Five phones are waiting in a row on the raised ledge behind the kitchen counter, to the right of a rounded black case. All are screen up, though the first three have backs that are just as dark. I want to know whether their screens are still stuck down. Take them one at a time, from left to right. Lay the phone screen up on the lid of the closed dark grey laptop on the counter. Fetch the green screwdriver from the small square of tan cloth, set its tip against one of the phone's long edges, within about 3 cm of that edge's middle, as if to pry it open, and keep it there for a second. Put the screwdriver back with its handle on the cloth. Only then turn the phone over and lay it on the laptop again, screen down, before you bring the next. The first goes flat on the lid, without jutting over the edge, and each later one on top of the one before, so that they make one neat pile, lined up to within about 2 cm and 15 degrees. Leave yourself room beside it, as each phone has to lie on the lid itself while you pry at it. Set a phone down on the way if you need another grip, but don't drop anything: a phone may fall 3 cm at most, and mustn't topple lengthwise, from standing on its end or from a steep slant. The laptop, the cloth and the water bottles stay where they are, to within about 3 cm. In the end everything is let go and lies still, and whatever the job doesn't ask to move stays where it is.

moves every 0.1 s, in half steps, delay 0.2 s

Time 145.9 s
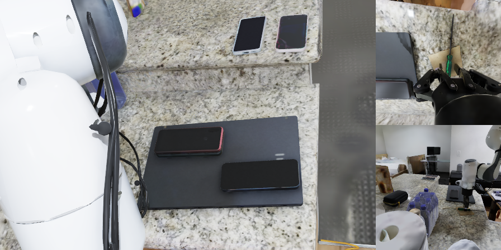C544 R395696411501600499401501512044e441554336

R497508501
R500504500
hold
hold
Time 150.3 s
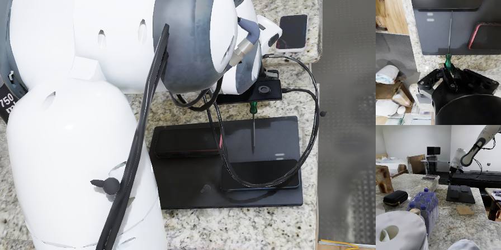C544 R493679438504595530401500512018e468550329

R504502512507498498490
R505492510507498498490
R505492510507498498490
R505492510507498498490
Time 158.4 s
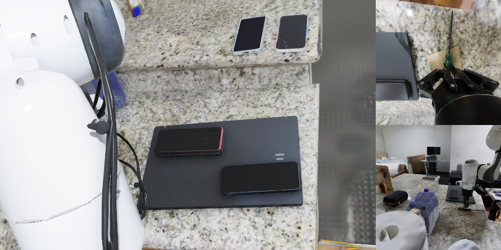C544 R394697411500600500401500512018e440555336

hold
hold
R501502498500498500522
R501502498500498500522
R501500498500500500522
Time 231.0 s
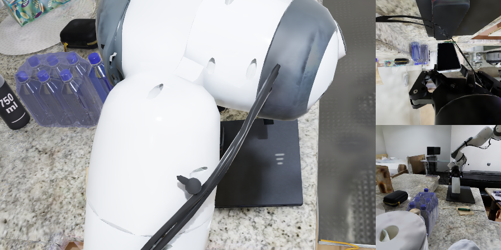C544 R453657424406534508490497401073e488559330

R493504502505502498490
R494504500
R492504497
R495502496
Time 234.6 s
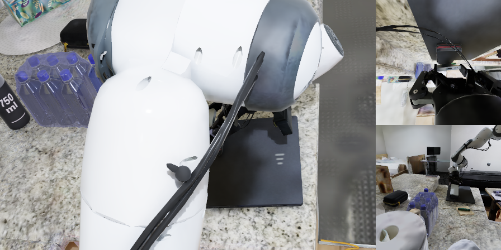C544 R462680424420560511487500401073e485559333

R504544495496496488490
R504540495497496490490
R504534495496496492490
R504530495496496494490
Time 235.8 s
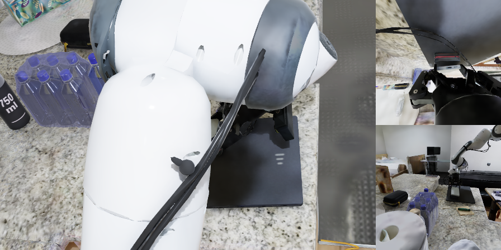C544 R463687422424565508489499401073e485561335

R500494506
R498494506
R499496504
R497496501
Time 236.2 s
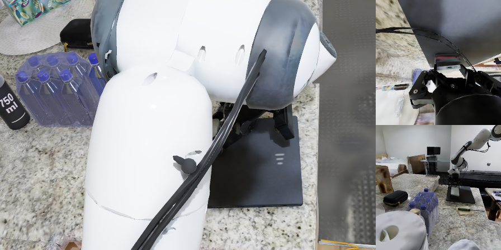C544 R463687423424565508489500401073e486561336

R498496499
R498496499
R500496500
R500496500
R501496498
R501496498
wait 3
R498498499
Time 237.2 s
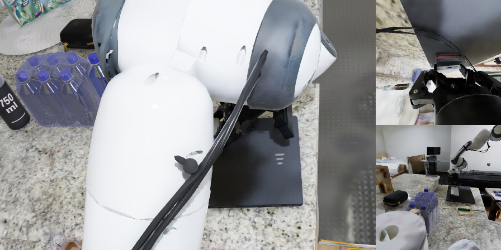C544 R463687423424565508489500401073e486561336

R496498499
R496498499499500502514
R499498497499500502514
R499498497499500502514
R501498498500500500508
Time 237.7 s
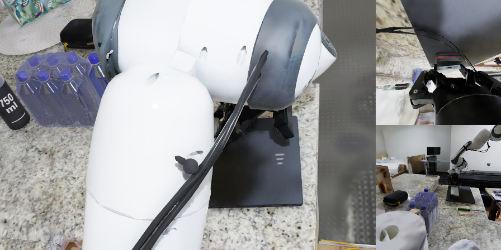C544 R463686423424565508489500401079e486561336

hold
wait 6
R508474501
R517448500
R543414517495520496500
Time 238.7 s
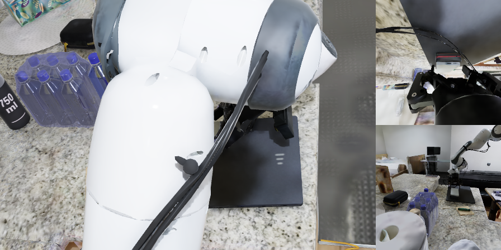C544 R463686423424564508489500401087e485560335

R569390534490536492500
R585394553483556488500
R590408563479568486500
R592428572478576484500
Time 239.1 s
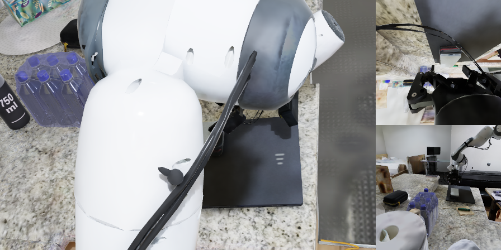C544 R470673429427566516475497403087e483556331

R590446578476580483500
R589454579476582483500
R588456583476582483500
R589460586476582483500
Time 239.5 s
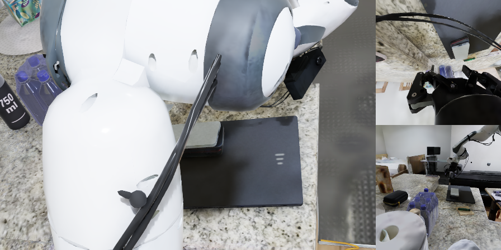C544 R483662438440573533444490418087e479551326

R593466587477582481500
R596480590475582481500
R597492593475582481500
R599512600475580481500
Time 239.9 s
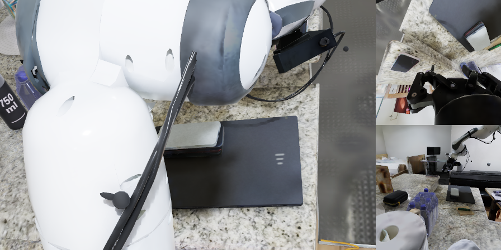C544 R496654451462581545414488450087e474550326

R602530609477580481500
R599542611479574482500
R594550609481568483500
R578546593484554484500
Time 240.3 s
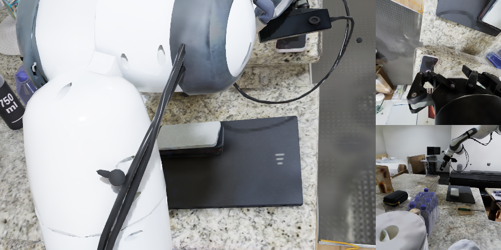C544 R510651463490590543400491495087e471554334

R562540577488542485500
R541532552491524490500
R528524535493512491500
R518520521494504494500
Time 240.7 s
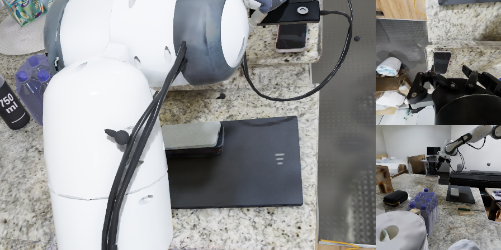C544 R518655473505592539402496521087e470561343

R514518513494500494500
R510518508494498494500
R508520507494498494500
R506518506496498494500
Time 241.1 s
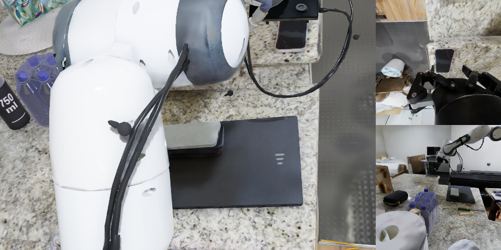C544 R520655475506592538403497523087e470564346

R504514508
R502508505
hold
hold
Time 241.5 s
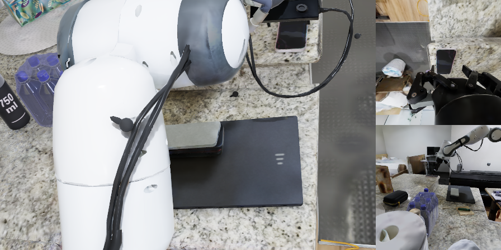C544 R520658476508593536403500522087e470566347

R499496497
R499496496
R498498495
R498498495
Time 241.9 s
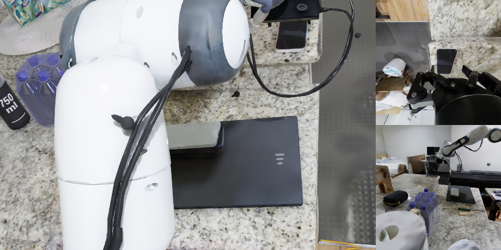C544 R521658477508593536402500522087e470567348

R498498495
R498498495
R498498495
R498498495
R500520506
R504542518
R506562525
R509576535
R510574537
R510564539
R509542535506500500500
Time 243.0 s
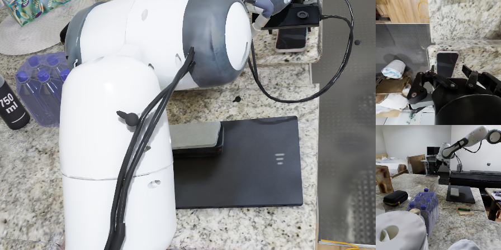C544 R521665476508594534402500522087e471569350

R508522532508500501500
R507508530508500501500
R506502525508500503500
R505504523508500503500
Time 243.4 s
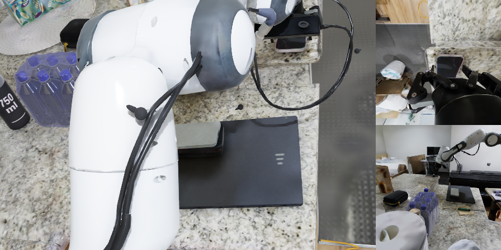C544 R521671478509594533402501522087e471574353

R503506522506500502500
R502508518
R501508515
R499506510
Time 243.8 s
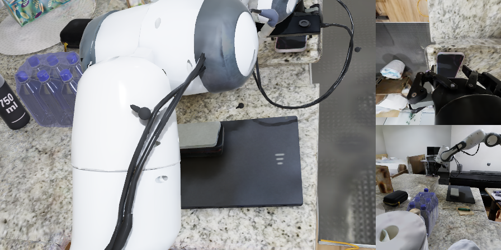C544 R522670480508594534402500522087e472574353

R498502506
hold
R499496497
R499496496
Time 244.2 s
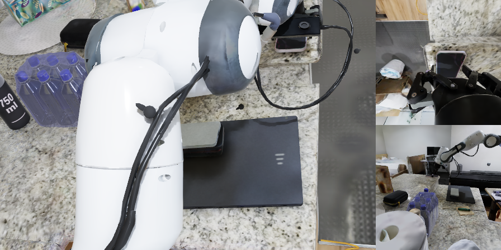C544 R522672482508593536403500522087e473576354

R499498496
R499498496
R499498496
R499498496
R499498496
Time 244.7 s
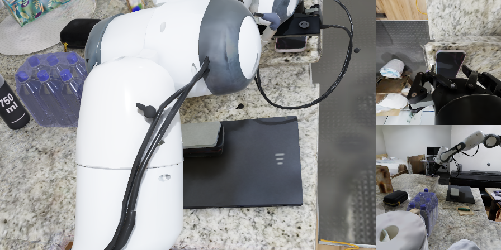C544 R522671482508593536402500522087e473576355

R499498496
R499498496500500500460
R499498496500500500460
R499498496500500500460
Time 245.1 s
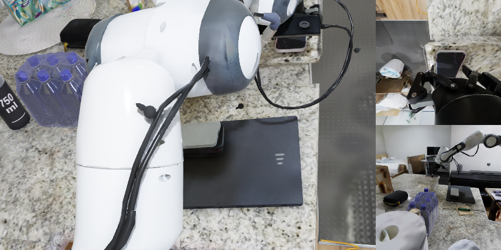C544 R522671482508593536402500522086e473576355

R499498496500500500460
R499498496500500500460
R499498496500500500460
R499498496
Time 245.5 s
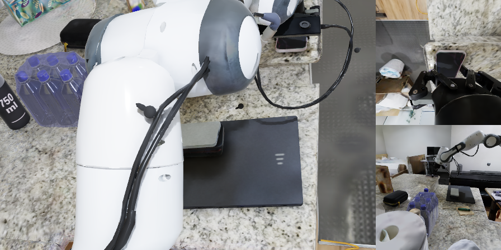C544 R522671482508593536402500522075e473576354

R499498496
R499498496
hold
R498468493
R498440489
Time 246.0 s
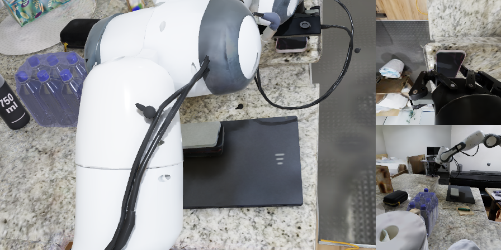C544 R522671481508593536402500522075e473575354

R483414452500482500490
R469398413500466500490
R450424364497442501490
R434454329497426503490
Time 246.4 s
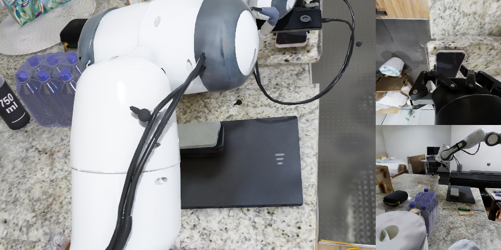C544 R522665480507592538402501518075e472571351

R425484307495416502490
R422500297496412501490
R423508300498410499490
R423508306500410500490
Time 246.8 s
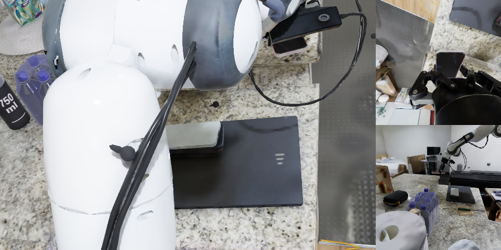C544 R515658459493593537402500482075e473556335

R429514314500410500490
R436520325500410500490
R444538339502410501490
R451552350502412501490
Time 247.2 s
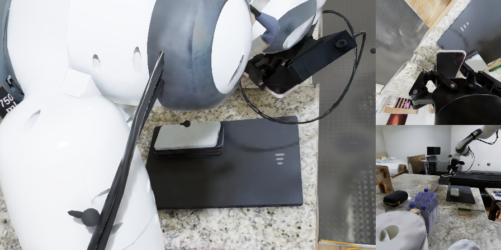C544 R504663430477593528420499440075e471546320

R459576363504412501490
R465594374504412501490
R474602398504422501490
R482608418502434501490
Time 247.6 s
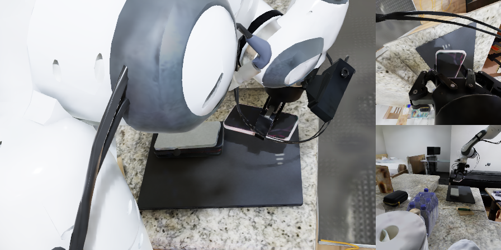C544 R496675403466593513461499408075e469543314

R495594458500456500490
R508582490501476498490
R514552513501488498490
R517528523
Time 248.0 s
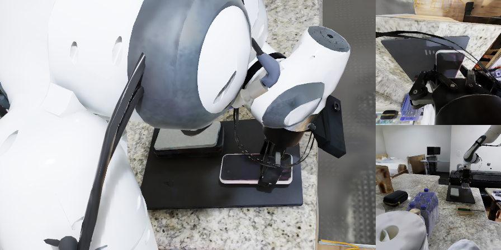C544 R492688391462592505485499401075e471544316

R518508527
R519498530
R519506530
R519518526
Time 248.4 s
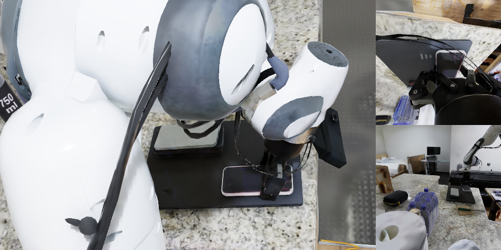C544 R492694390462593503489499401075e474546320

R511522517
R507522509
R506514508
R506508508
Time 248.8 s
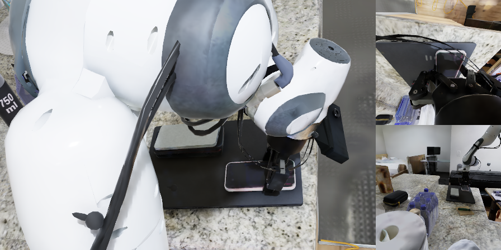C544 R493694392463593504489500401075e475547321

R506504508
R506504506
R504504506
R503504503
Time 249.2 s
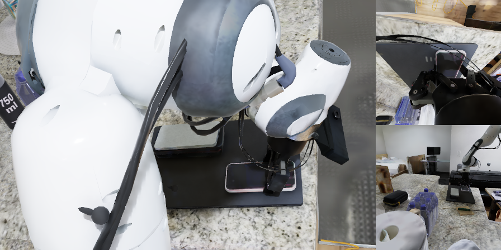C544 R493695393463593504489500401075e476548322

hold
hold
hold
hold
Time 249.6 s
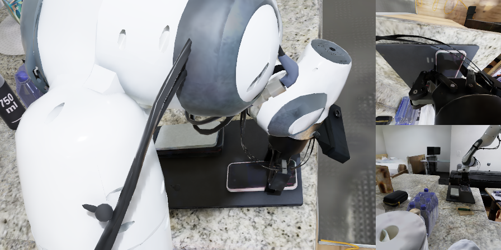C544 R494696393463593504490500401075e476548322

hold
R499500497498502499514
R499500497498502499513
R499500497498502499513
R499500497500500500507
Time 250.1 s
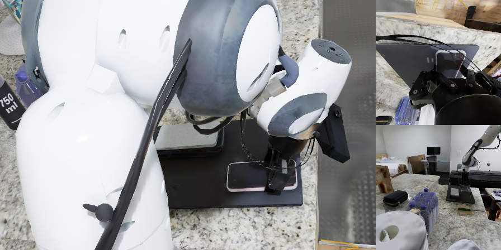C544 R494696393463593504490500401078e476548322

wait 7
R498474499
R498446499
R462418506497516497500
R426394512493534495500
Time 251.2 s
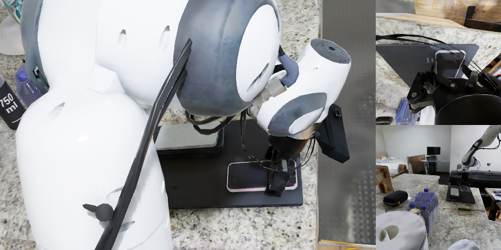C544 R494695393463593504489500401088e476548322

R378404517488554492500
R339422514485566488500
R320442514484574486460
R320458512484578484460
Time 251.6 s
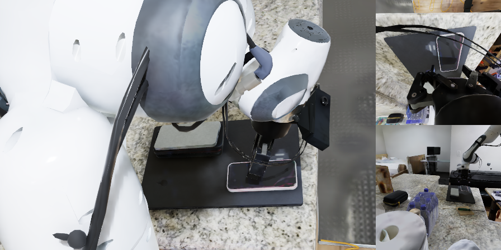C544 R482683398466594506470495405088e467543315

R326470514486582485460
R343476513486580485469
R394482508492560487479
R403488511492558487489
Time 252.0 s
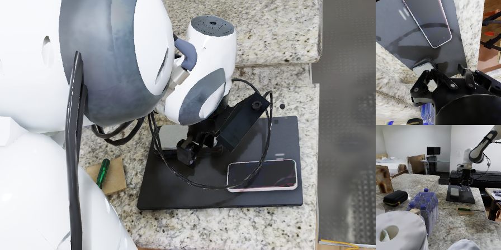C544 R456679402475596507440490421060e457540310

R440492507494544492500
R424496512493550491500
R435498511494540492500
R412504520493546491500
